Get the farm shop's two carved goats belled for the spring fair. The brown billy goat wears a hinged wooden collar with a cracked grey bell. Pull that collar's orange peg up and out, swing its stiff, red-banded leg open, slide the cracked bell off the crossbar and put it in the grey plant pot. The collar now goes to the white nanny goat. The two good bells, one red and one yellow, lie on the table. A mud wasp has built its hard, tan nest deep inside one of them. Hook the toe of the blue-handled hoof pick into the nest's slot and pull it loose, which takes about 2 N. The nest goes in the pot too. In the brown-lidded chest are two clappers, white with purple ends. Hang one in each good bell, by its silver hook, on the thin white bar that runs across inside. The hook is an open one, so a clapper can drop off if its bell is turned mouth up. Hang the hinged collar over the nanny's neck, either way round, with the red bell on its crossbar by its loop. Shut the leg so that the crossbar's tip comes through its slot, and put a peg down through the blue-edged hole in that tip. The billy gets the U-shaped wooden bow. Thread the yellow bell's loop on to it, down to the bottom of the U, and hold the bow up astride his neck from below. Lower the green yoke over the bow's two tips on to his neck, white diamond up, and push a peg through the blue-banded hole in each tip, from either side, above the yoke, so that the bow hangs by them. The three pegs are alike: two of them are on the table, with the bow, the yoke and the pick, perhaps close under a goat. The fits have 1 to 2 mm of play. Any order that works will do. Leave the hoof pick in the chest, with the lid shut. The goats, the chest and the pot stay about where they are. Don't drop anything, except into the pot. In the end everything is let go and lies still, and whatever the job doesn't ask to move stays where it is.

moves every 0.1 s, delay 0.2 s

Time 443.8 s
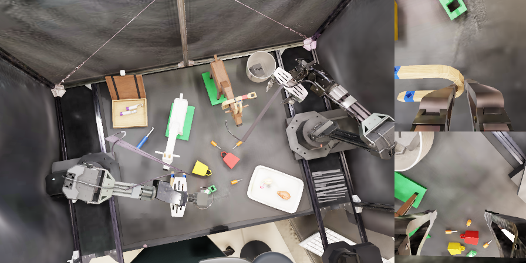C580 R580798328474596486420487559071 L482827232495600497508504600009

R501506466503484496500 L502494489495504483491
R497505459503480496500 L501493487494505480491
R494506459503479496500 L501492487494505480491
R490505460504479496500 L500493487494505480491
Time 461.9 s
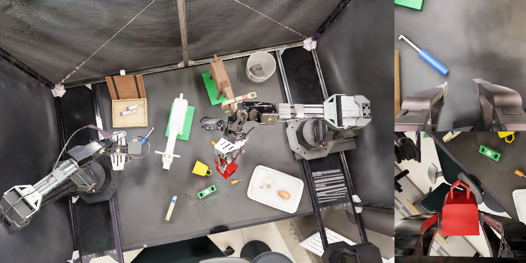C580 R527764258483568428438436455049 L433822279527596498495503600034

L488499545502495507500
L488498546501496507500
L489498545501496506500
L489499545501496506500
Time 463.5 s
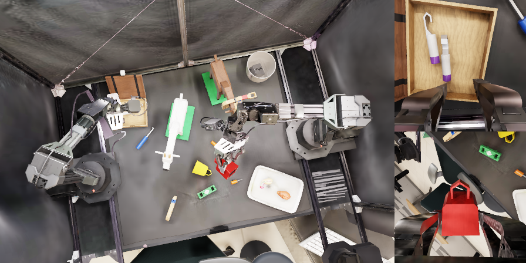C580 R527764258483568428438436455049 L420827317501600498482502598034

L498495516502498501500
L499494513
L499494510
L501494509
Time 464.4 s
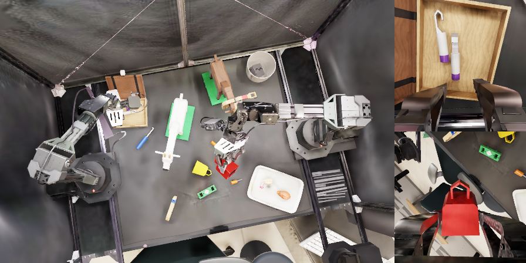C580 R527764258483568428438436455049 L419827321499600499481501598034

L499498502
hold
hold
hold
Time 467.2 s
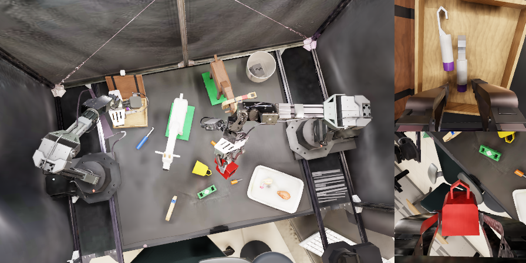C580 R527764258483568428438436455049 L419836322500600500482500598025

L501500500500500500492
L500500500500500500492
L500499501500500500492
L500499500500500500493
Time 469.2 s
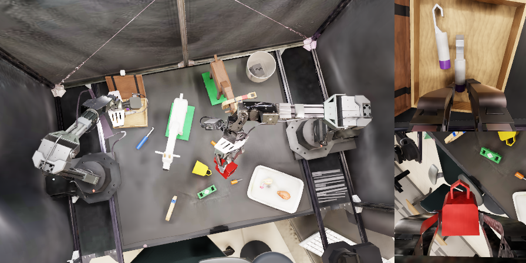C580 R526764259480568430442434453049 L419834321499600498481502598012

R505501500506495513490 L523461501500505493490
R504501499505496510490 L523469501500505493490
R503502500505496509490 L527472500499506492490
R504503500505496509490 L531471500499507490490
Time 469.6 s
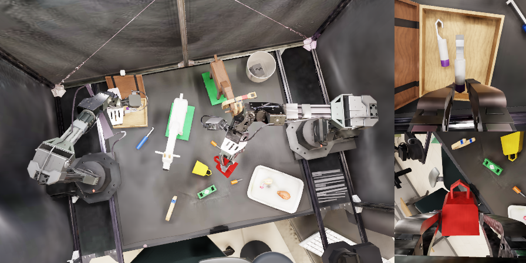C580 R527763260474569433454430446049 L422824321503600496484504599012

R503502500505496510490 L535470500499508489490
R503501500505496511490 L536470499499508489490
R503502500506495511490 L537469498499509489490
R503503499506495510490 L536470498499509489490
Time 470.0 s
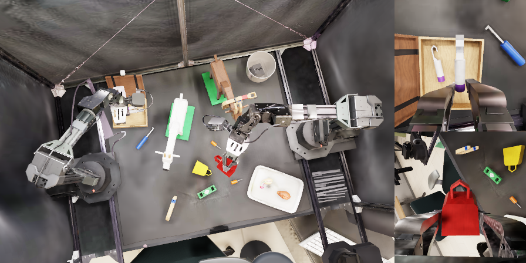C580 R527763260467569436467428439049 L433815319514599492493509599012

R503503500506495510490 L536469498499508489490
R503502500506495511490 L537468497498508488490
R502502501505496511490 L537470496498508489490
R502502500506496512490 L537471496498509489490
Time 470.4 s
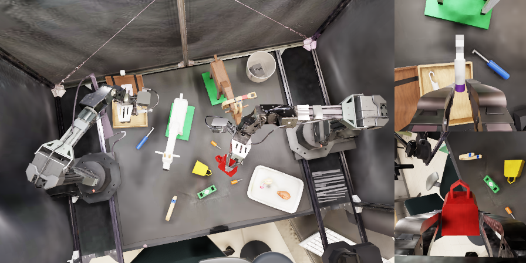C580 R528762261461569438481429432049 L444806318525596487503513599012

R503503500506495512490 L539472495498509488490
R503503499506495511490 L537474495498509489490
R502503500506495511490 L538474495498509489490
R502503500506495512490 L539474494498509489490
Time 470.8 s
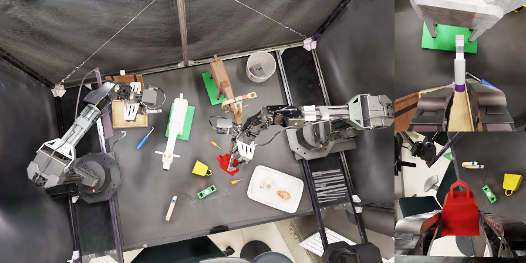C580 R529761262454566441496432427049 L455798316535592481514514598012

R502503500506496511490 L537475494498509489490
R502502500506496511490 L539477492497509489490
R502502499506495512490 L541477491497509488490
R502503499506495511490 L539479490498509489490
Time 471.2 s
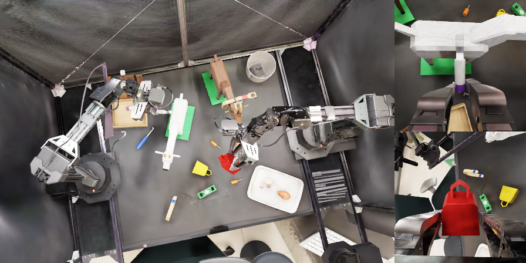C580 R529761262447563443510438422049 L467791314543587475525516596012

R502503499506496511490 L540480488498509489490
R502503499506496511490 L541482486497510488490
R502503499505496510490 L539483486498509489490
R501503499505496511490 L539486484498509489490
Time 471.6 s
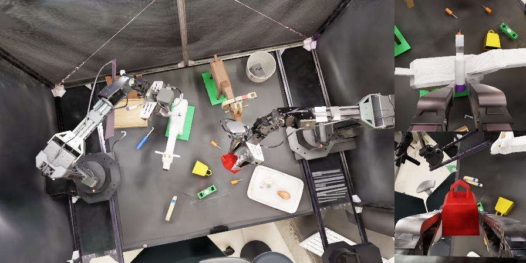C580 R530760263441558445525448418049 L479786310550580467536516592012

R502503499506496511490 L541487482497509488490
R501504499506496510490 L539488481497509489490
R502503498506496510490 L538491479497509489490
R502503498506496511490 L539493477497509488490
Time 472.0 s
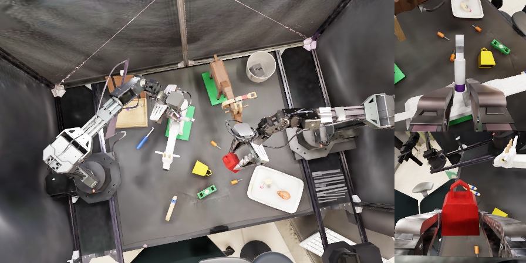C580 R531759263435553446536459416049 L491784305555573458546515587012

R502503498505496510490 L537494477498508488490
R501503498505496510490 L536496475497508488490
R501504498506496510490 L536497472497509487490
R501505498506497509490 L534497474497509488490
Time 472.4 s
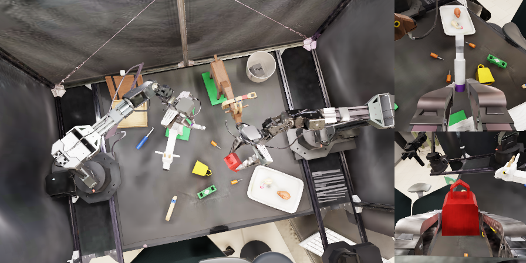C580 R532758263431548446545470416049 L501785298558566451555513583012

R502504497506497509490 L533498472496509488490
R502504497506497510490 L533499470496509487490
R501504497505497509490 L529499472496508487490
R502504497506497509490 L529498469496508486490
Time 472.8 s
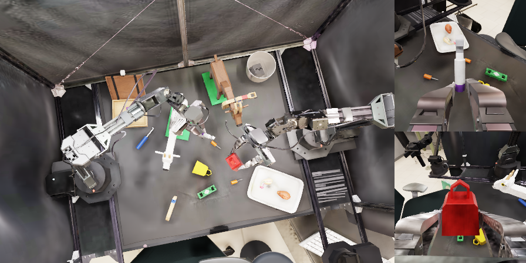C580 R532756263426542447553485416049 L511787289560556443564509576012

R502504497507496510490 L528499467495509485490
R502504496505497508490 L522498472495507487490
R502505496505497507490 L520496469495507487490
R502505496506497508490 L518495470495507486490
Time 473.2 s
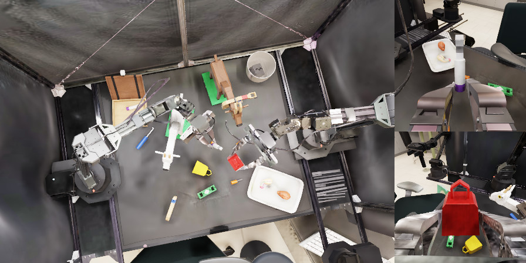C580 R534755262423534447558504418049 L521790278561543434573502568012

R502505496505497506490 L515494473495506488490
R501507496503498503490 L511492475495506490490
R500508496 L509490478495505491490
R499508497501499500490 L507489480496504491490
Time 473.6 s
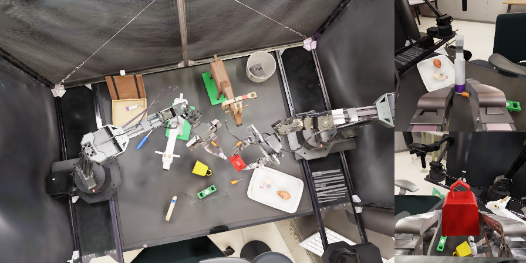C580 R534753262421529447559515421049 L526789271562533429577495564012

R499508498 L507489482497503492490
R499509498 L505490484497503494490
R499509498500500498490 L503492488498503496490
R499509497 L502491489498503496490
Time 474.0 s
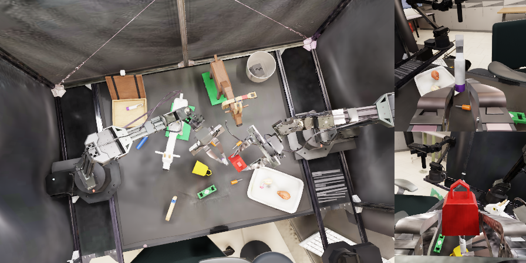C580 R535753262420528446559519422049 L528788266561525425579490561012

R499508498 L503490488498502495490
R499506499 L504490488498502494490
R499503499 L503490487498503495490
R499502499 L502492490499502496490
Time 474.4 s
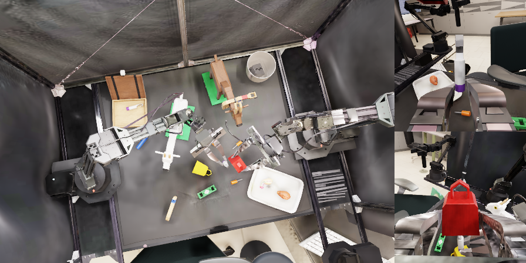C580 R535754261421528446559518422049 L529787264561522424579489560012

L501493493499502497490
L500493494
L500493496
L501492496
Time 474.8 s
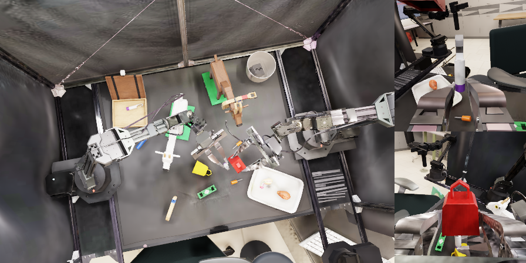C580 R534755261421529446560518422049 L529786262560520423580487559012

L501493496
L501494497
L501494498
L501495499
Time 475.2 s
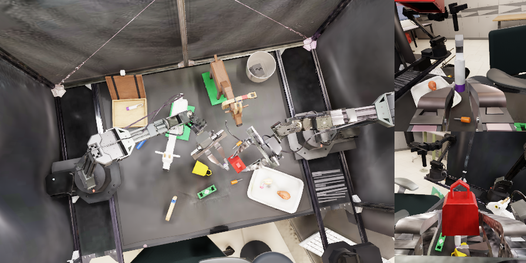C580 R534755261421529446560518422049 L529786261560519422580487559012

L500497500
L500497500
hold
L500498501
L501497500
L500498501
hold
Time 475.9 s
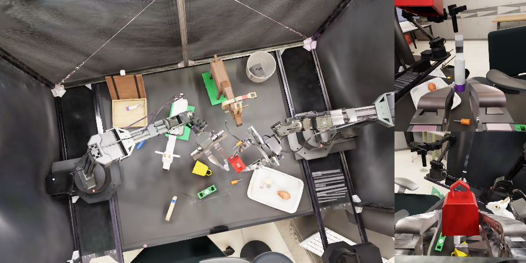C580 R534755261421529446560518422049 L529785261560518422580487558012

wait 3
L502499501
L505497503
L504498502
L505501503
L506503504
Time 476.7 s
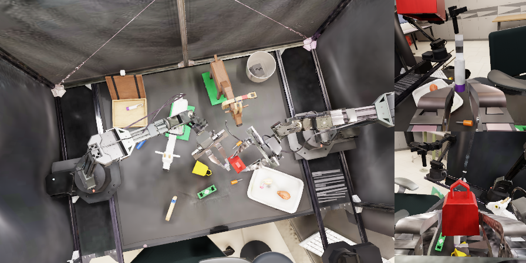C580 R534755261421529446560518422049 L530784261560518422580485558012

L506504504
L506506505
L507506505
L507506505
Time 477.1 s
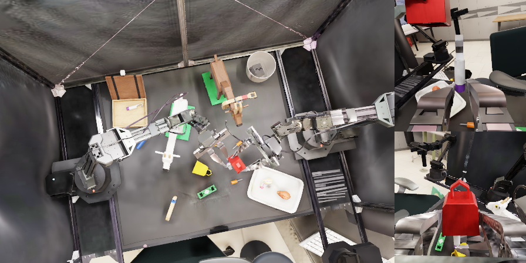C580 R534755261421529446560518422049 L532782262560518422580484558012

L507506506500500502490
L507507506
L506506506
L506506506
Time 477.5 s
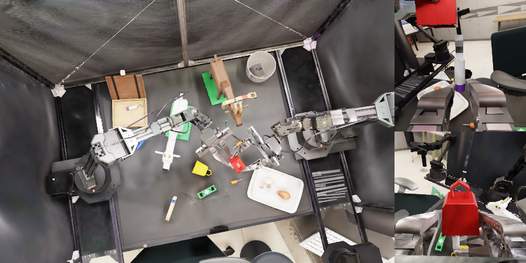C580 R534755261421529446560518422049 L534781263560518422580484558012

L507506507
L507506507
L505504506
L503502504
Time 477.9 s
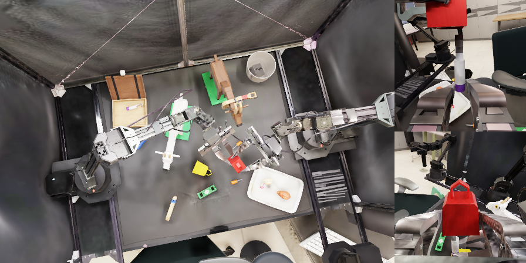C580 R534755261421529446560518422049 L536781264560519422580484557012

L502502503
L502501503
L501499502
L500499501
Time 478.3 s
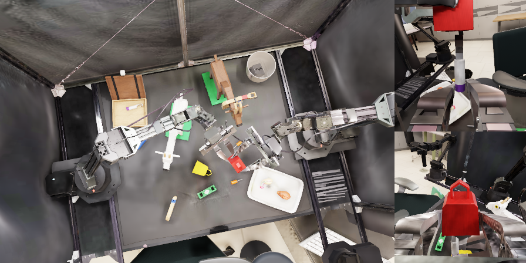C580 R534755261421529446560518422049 L537780265560519422580484557012

L500497500
L501494500
L500492499
L500490498
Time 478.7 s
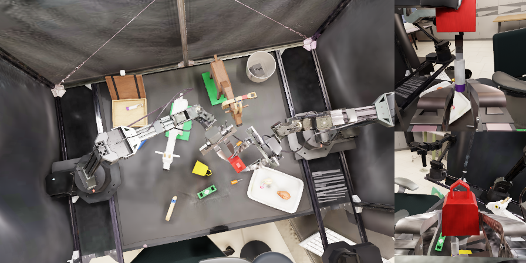C580 R534755261421529446560518422049 L537779265559519422580486558012

L500489498
L500490498
L501490498
L501489497
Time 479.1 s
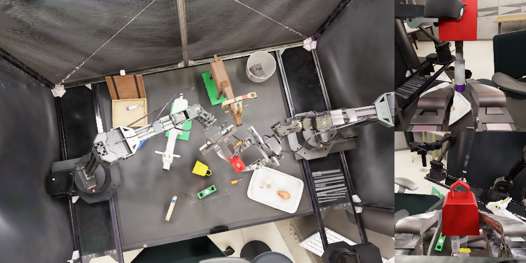C580 R534755261421529446560518422049 L537777265560519422580486558012

L501490497
L500489497
L500489497
L500490497
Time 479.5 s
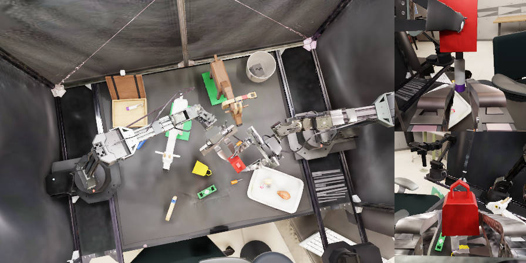C580 R534755261421529446560518422049 L537775264560519422580486558012

L501490497
L501490498
L500491497
L500489497
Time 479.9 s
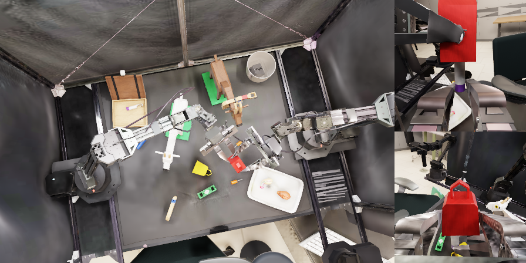C580 R534755261421529446560518422049 L537772263559519422580486558012

L501489497
L501490498
L501490497
L500490498
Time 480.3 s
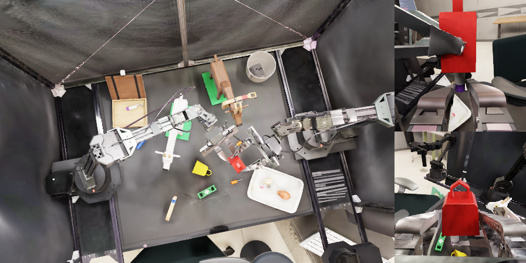C580 R534755261421529446560518422049 L537769263559519422580486558012

L501491498
L501491498
L501490497
L501492498
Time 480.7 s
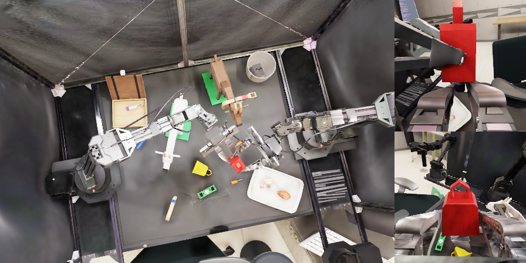C580 R534755261421529446560518422049 L537767262559519422580486558012

L501493498
L499493500
L498492501
L496492504
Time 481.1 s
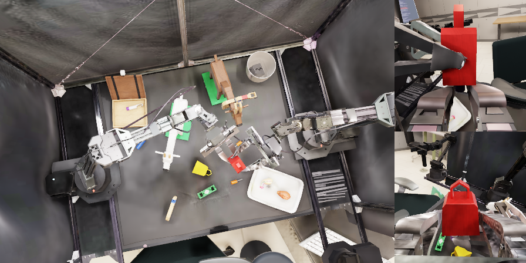C580 R534755261421529446560518422049 L537767262559520422580486558012

L495492507
L495492507
L495493506
L496493507
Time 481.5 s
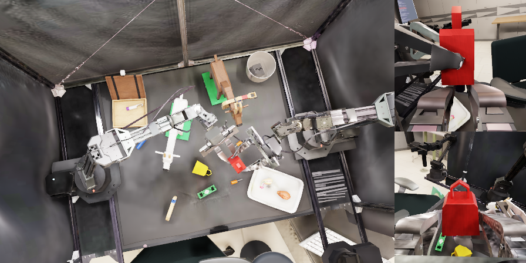C580 R534755261421529446560518422049 L536766262559520421581486557012

L497495505
L498494504
L499497504
L499501504
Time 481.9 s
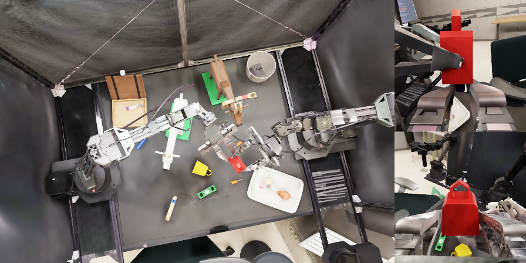C580 R534755261421529446560518422049 L536765263559520421581486557012

L499504505
L500505505
L499507505
L499510506
L500512506
L500512507
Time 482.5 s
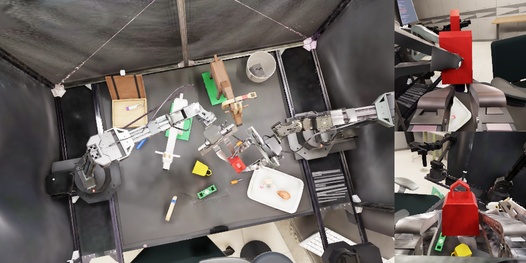C580 R534755261421529446560518422049 L536766263559519421581484557012

L500514506
L500516506499498503490
L501515506499499503490
L501513506499499503490
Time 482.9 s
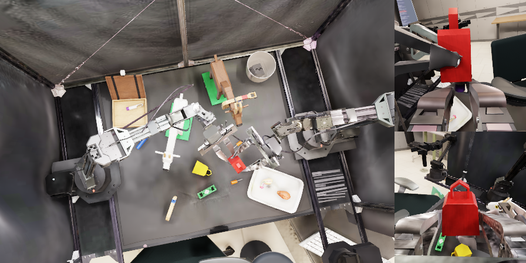C580 R534755261421529446560518422049 L535766263559519421581483556012

L501512506
L501511506
L501511505
L501511505
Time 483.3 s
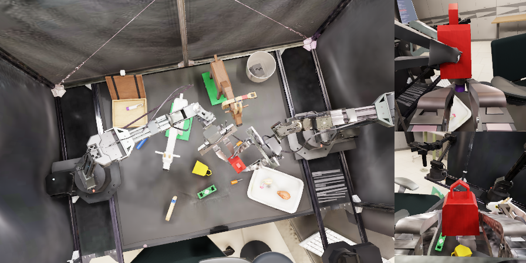C580 R534755261421529446560518422049 L535767264559519421581484557012

L501508505
L500505503
L500504502
L500504502
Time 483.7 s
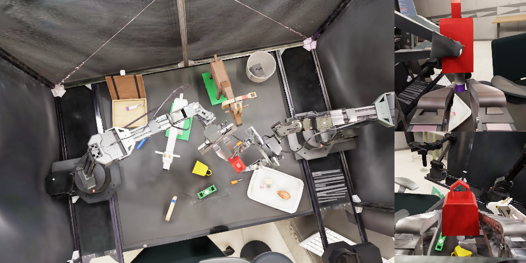C580 R534755261421529446560518422049 L536769264559519422581485557012

L500504502
L500504502
L500503502
L500503501
L500502501
L500502501
hold
L500500500
L500498500
L500497500
L500496499
L500495499
L500495499
L500495500
L500495500501499500518
L500496500501499500518
L500495499501500499514
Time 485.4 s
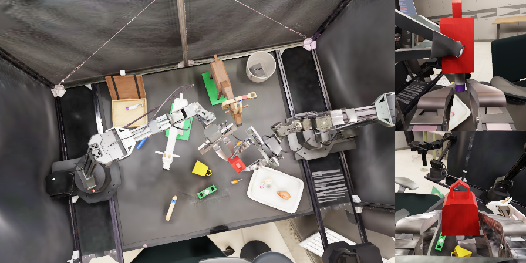C580 R534756261421529446560518422049 L536769265559520422581486557015

L499492497
L499492496
L500492496
L500493496
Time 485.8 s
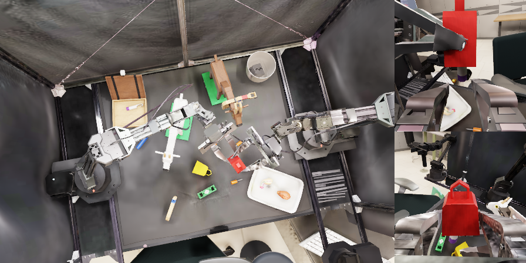C580 R534755261421529446560517422049 L536770265560521423580486558028

L500494498
L500495498
L500496499
L500497499
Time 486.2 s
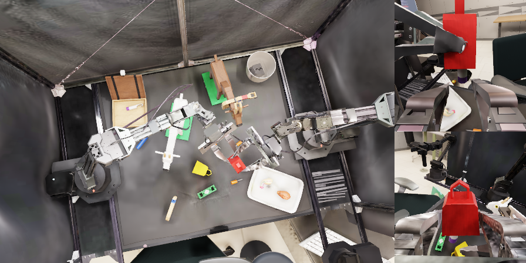C580 R534755261421529446560518422049 L536769265560520422580487558028

L497497503
L495499507
L490502516500498501511
L485505525501496502511
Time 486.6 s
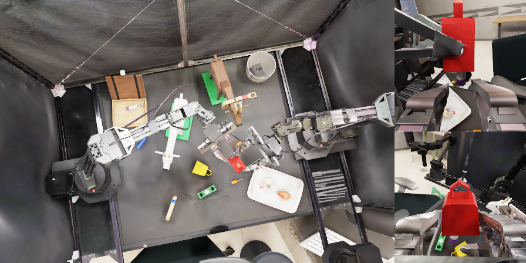C580 R534755261421529446560518422049 L535768265559520422581486558028

L484509531501491506507
L486513530501488509500
L488515527501485511500
L489517526501483513500
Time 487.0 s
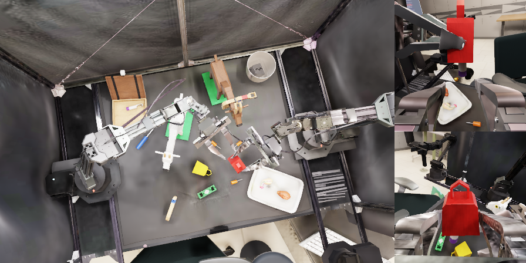C580 R534755261421529446560518422049 L531768272563522426578487562039

L489517526501482513500
L489518526501482513500
L488518527501482513500
L488519527501482513500
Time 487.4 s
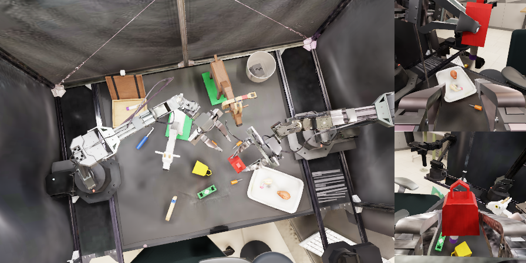C580 R534755261421529446560518422049 L528771280573532439565496576039

L487520526501482512500
L487521527501481512500
L487521527501481512500
L487520527501482512500
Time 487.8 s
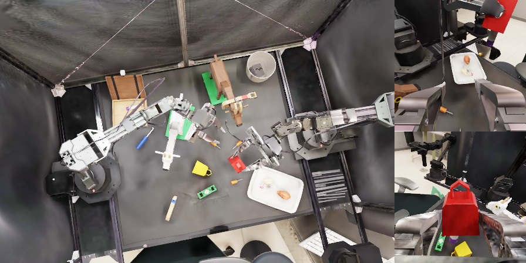C580 R534755261421529446560518422049 L524775289579544458546503589039

L488520527501482512500
L488521527502482512500
L490521527502482512500
L492521526502482511500
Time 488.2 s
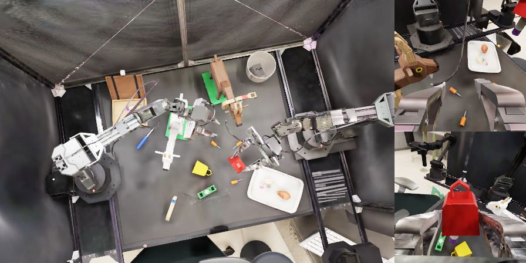C580 R534755261421529446560518422049 L521779297580555476525507597039

L495521526503482510500
L498521525503483510500
L501521525504483510500
L504520524504485509500
